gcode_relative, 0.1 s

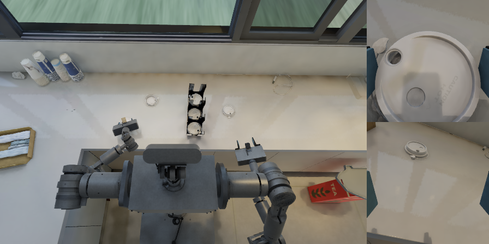R 308 -416 144, 92 -1 -39, 11 -96 28, 82. L 484 350 55, 67 25 -70, 35 -94 0, 78. Camera -125 -20 1248, 46 -2 -89, -1 -100 1

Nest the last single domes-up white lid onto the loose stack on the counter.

T2 G91 G1 X-0.1 Y0.7 Z-3.8 A-0.9 B2.6 C0.0 S69.3
